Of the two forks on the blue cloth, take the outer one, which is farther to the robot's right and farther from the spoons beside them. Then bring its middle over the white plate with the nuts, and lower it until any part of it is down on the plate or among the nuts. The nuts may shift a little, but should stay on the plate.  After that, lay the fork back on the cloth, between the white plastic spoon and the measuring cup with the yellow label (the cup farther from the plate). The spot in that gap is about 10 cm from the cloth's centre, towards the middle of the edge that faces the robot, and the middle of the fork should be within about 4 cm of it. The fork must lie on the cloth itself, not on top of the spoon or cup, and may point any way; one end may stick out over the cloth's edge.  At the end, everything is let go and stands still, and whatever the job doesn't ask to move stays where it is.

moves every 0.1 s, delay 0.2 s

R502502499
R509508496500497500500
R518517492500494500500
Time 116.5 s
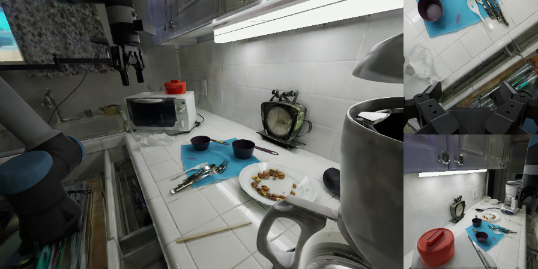C523 R442517392500600498488498401085

R529530486500491500500
R539542479500487501500
R548555471500484501500
R553565463501481501500
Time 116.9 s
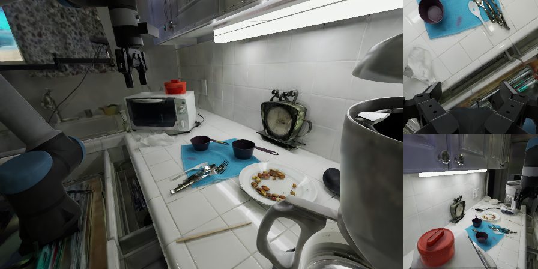C523 R445520390500600498492498400085

R554574455501479501500
R552581448501477501500
R548585443501476501500
R542587440501476501500
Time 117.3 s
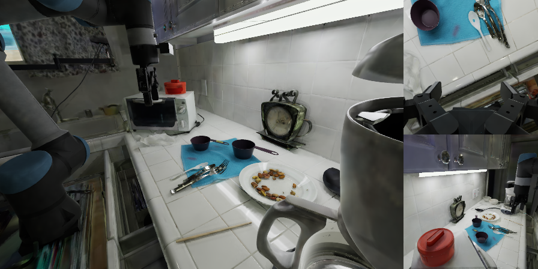C523 R458534383500600499507499400085

R534587438501476501500
R526584439501476501500
R518579442501478501500
R511572447500480500500
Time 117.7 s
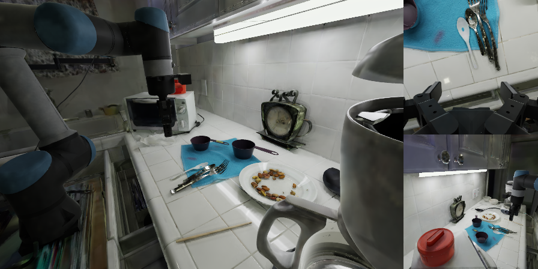C523 R469554369500600499528499404085

R506562454500482500500
R502551462500486500500
R499538472500489501500
R498525481500493501500
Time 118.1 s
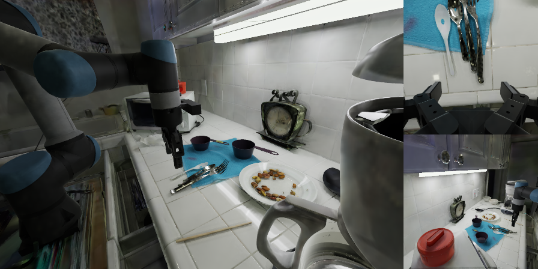C523 R473571357501600500544499410085

R498516489501496501500
R498510494
R498506496
R498505498
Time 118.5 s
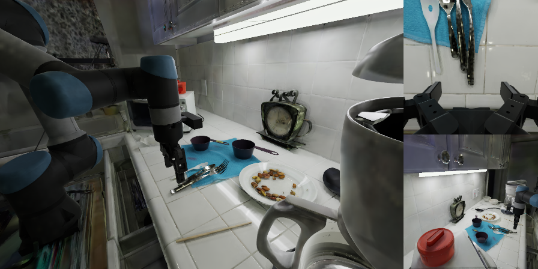C523 R473578351501600500551499414085

R498504498
R498503499
R498502499
hold
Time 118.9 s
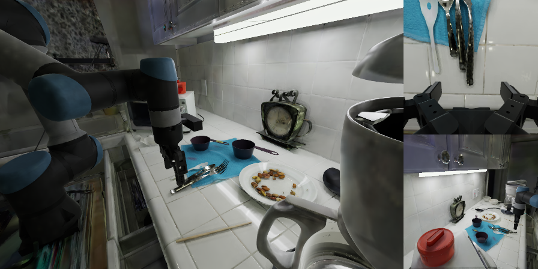C523 R473578351500600500551500414085

hold
hold
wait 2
R500505501499500500460
R499511501499500500460
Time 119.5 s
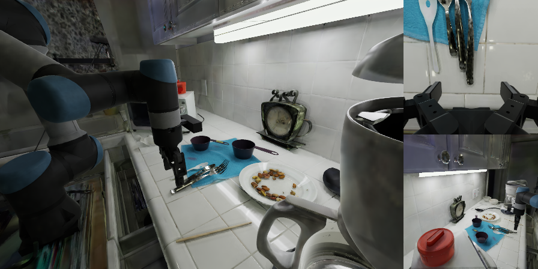C523 R473579351500600500551500414085

R499513501499500500460
R499517502
R499520502500499500460
R499518503500499500473
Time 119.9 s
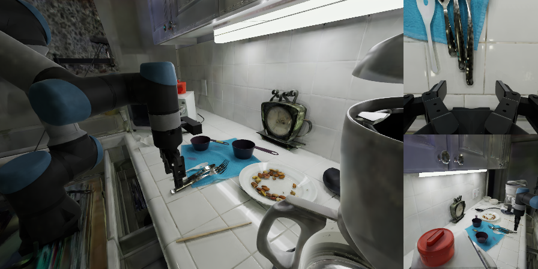C523 R473581351500600500550500414064

R499519503500499500485
R499519503500499500485
R500517502
R500515502
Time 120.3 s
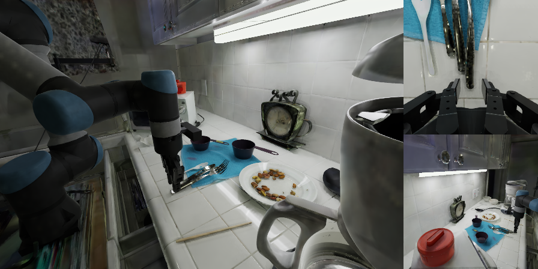C523 R472585351500600500551500414031

R500512502
R500509502
R500506502
R500504502
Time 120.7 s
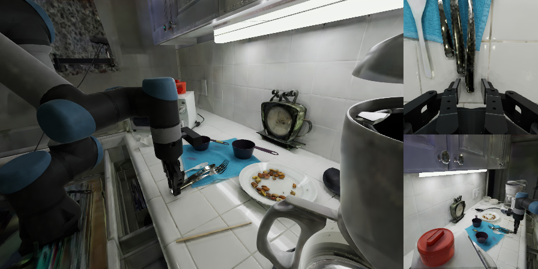C523 R472589351500600500551500414030

R501502502500499500470
R501501502500499500470
R501501502500500500470
R500500502
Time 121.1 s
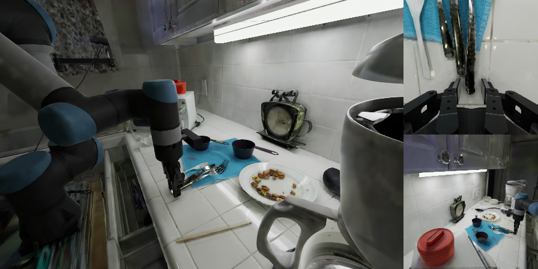C523 R472590351500600500551500414030

R500500502500500500484
R500500502500500500486
R500500502500499500486
R500500502500499500486
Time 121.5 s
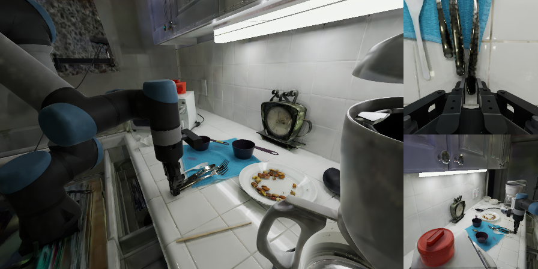C523 R472590351500600500551500414014

R500500502
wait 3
R500496501
R500492501
R500486501
R500480500
R501476500
R501474500
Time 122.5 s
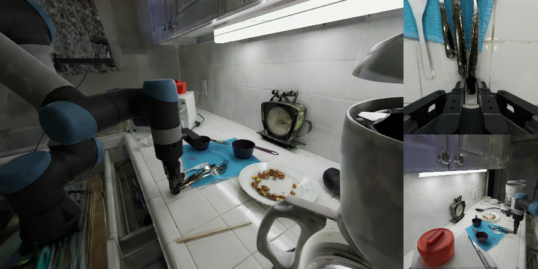C523 R472589351499600500551500414014

R501473500
R501472500
R501472499
R501471499
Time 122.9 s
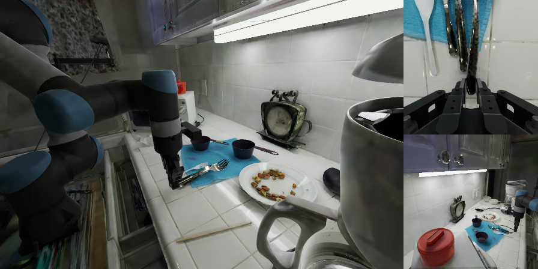C523 R472584351499600500551500414014

R501475499
R501481499
R501487499
R501492499
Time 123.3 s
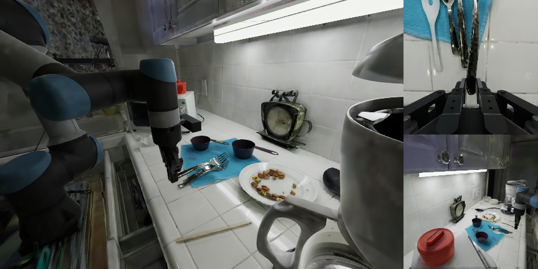C523 R472578351499600500551500414014

R501494499
R501496499
R501498499
hold
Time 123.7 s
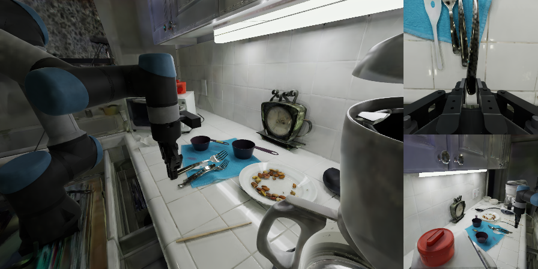C523 R472576351499600500551500414014

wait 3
R503499499500501500490
R513495496500503502490
R528489492499505505490
R545483488498508509490
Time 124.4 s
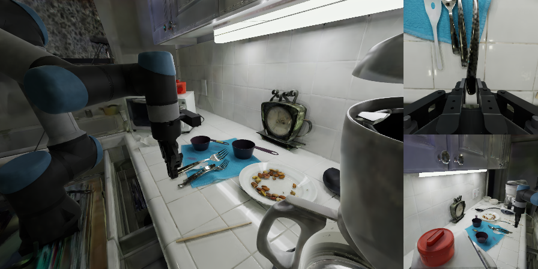C523 R473575351500600500551500414014

R561479485497510512490
R574478484495511515490
R583480485494512516490
R586485486493512517490
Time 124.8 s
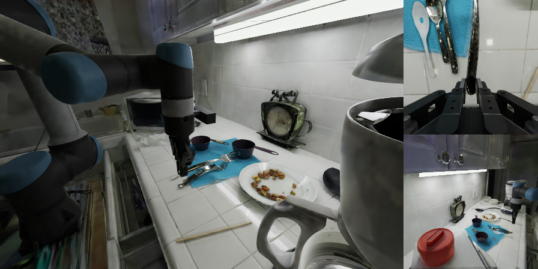C523 R482571348494600499546502411014

R584491489492512517490
R577497492492510515490
R565501496493509513490
R548503499494506510490
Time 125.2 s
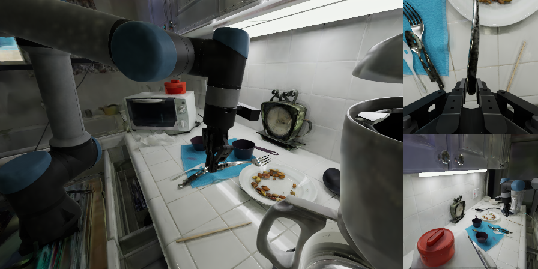C523 R502566344481598495536502407014

R531504501496504507490
R517504502498502504490
R509503502
R504503502
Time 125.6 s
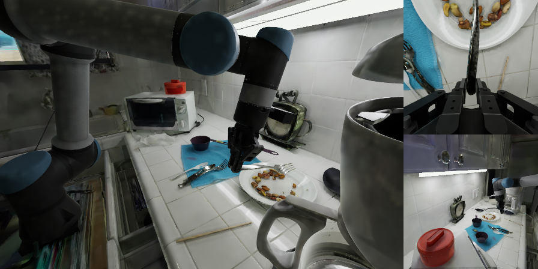C523 R515566343472596491530500405014

R502502502
R500502503
R500502503
R499501502
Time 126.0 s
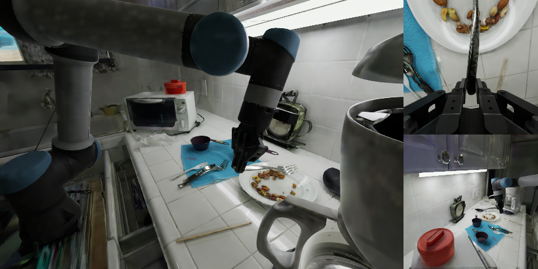C523 R517567343471595491530500405014

hold
hold
hold
hold
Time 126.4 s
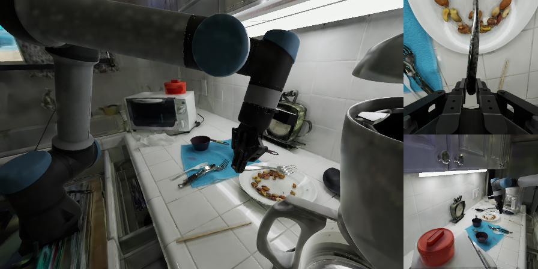C523 R517567344470595491530500405014

R500506500
R500512500
R500513500
R500517500
R500520500
R500518500
R500518500
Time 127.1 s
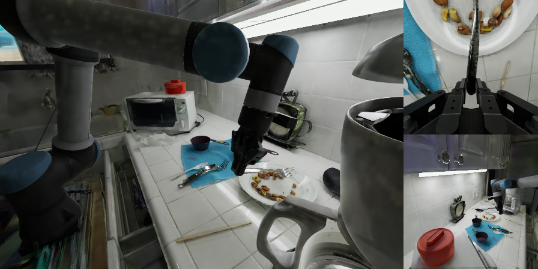C523 R517570344471595491530500405014

R500517500
R500516500
R500515500
R500513500
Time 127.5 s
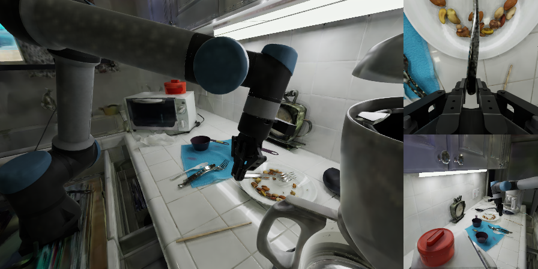C523 R517574344471595491530500405014

R500512500
R500509500
R500506500
R500504500
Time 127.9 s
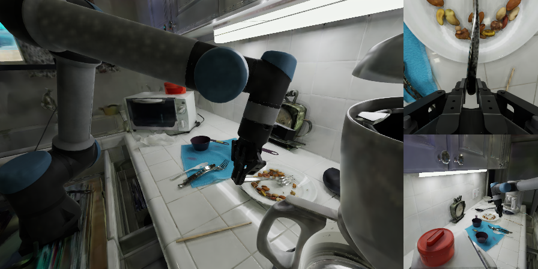C523 R517577344471595491530500405014

R499503500
R499496500500500499490
R500489500501500498490
R500488500
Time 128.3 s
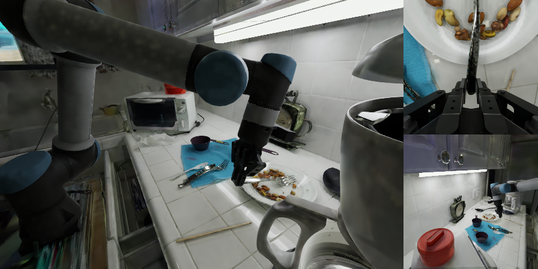C523 R517578344471595491530500405014

R501482500502500493490
R501478499503500489490
R501477498504500486490
R501475497505501481490
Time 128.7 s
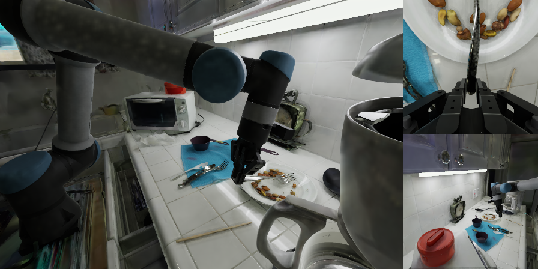C523 R517576345472596492530500405014

R502473496506501478490
R502478495505501482490
R501483495504501487490
R501488494502501492490
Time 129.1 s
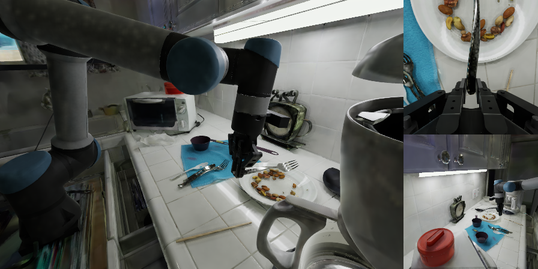C523 R517571345486599495531500405014

R500492494501501495490
R500494494501501497490
R500495494
R500495494
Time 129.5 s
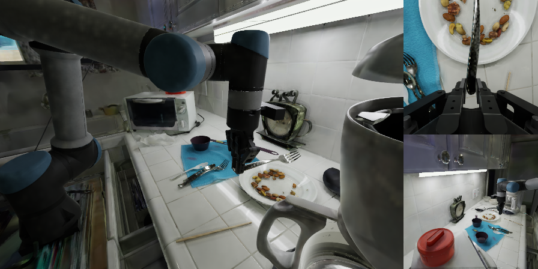C523 R517569346494600498531500405014

R500496496
R500498497
hold
hold
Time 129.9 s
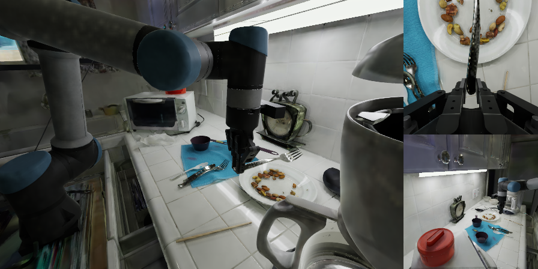C523 R517568344495600499530500405014

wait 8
R495501510
R478502531
R454505561
R424509589
R432508578
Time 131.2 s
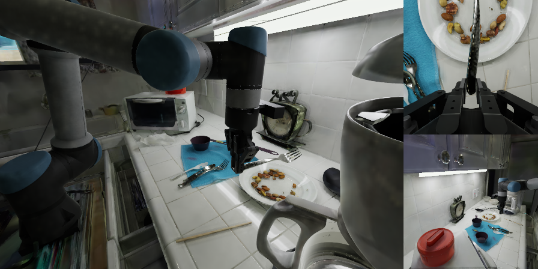C523 R515568347495600499530500404014

R411513589500500498490
R395519591
R413517572
R403521570
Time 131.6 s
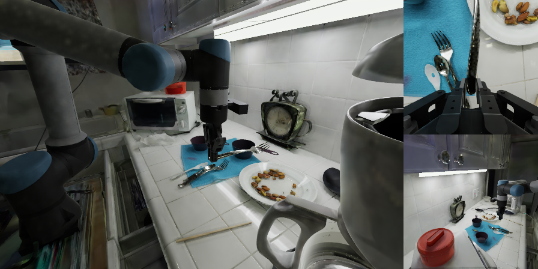C523 R499570365495600498530500404014

R407523560
R419521548
R441516534
R462510521
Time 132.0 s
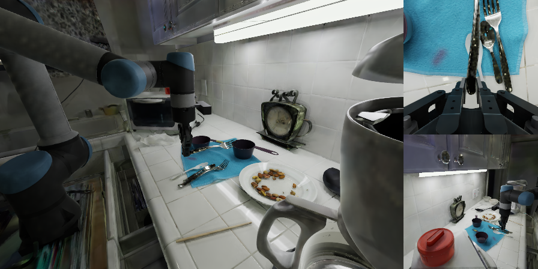C523 R476575382496600498529500404014

R479505512
R489502507
R494501504
R497500503
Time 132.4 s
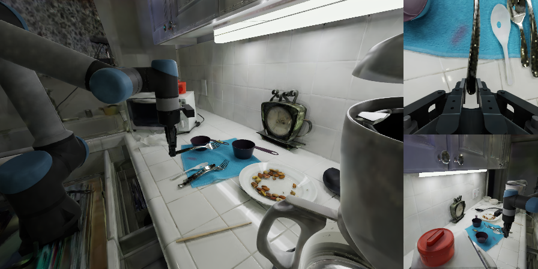C523 R465578388496600498529500404014

R498500502
hold
hold
hold
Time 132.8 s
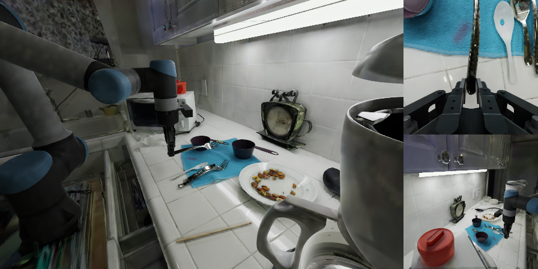C523 R464578388496600499529500404014

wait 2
R501506500
R501512500
R500514500
R500518499
R500521499
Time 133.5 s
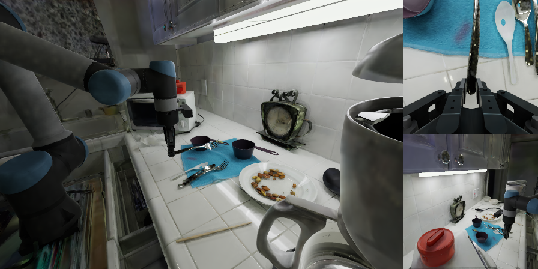C523 R464579389497600499530500404014

R500519499
R500520499
R500520499
R500518499
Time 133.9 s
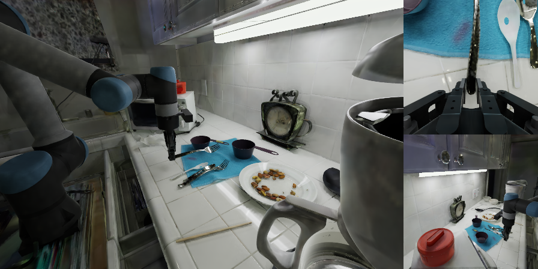C523 R464583389497600499530500405014

R500516499
R500513499
R500510499
R500507499
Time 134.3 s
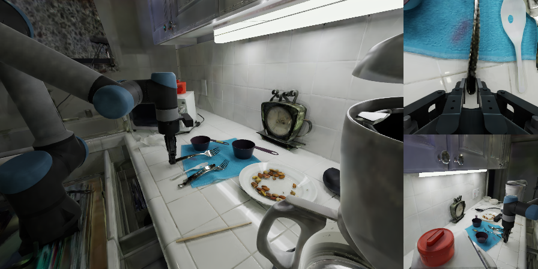C523 R464587389497600499530500405014

R500505499
R500503499500500500521
R500502499500500500521
R500500499500500500521
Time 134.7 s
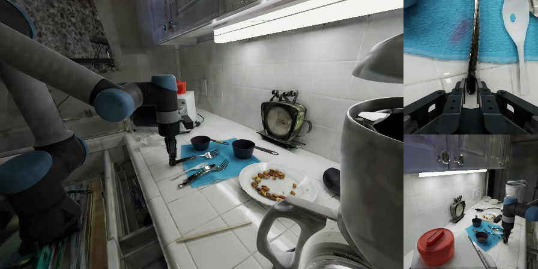C523 R464589389497600499530500405014

R500499499500500500521
R500492500500500500540
R500486500500500500530
R500480500500500500530
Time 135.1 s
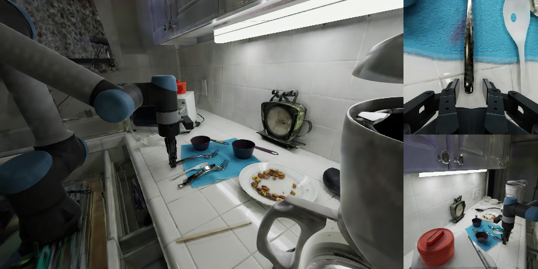C523 R464589389497600499530500405035

R500481500500500500530
R501479500500500500536
R501477500500500500522
R501475500500500500520
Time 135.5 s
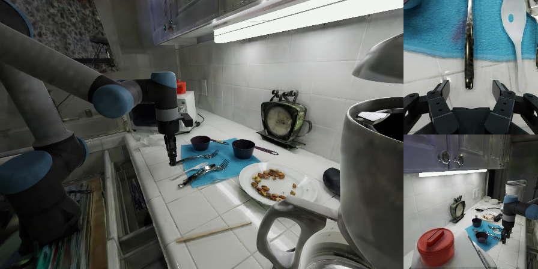C523 R464586389496600499530500405064

R501474500500500500520
R501473500500500499507
R501472500
R501476500
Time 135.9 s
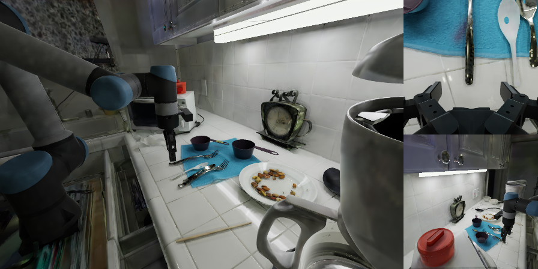C523 R464581389496600499530500405084

R501475500
R501475500
R501474500
R501473500
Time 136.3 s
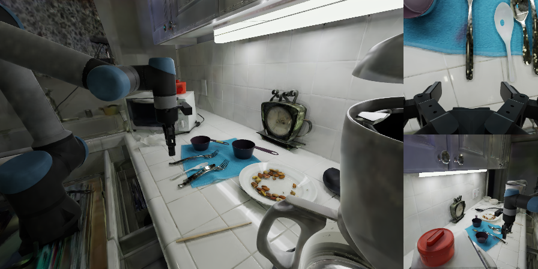C523 R464576389497600499530500405085

R501472500
R501478500
R500477500
R500477500
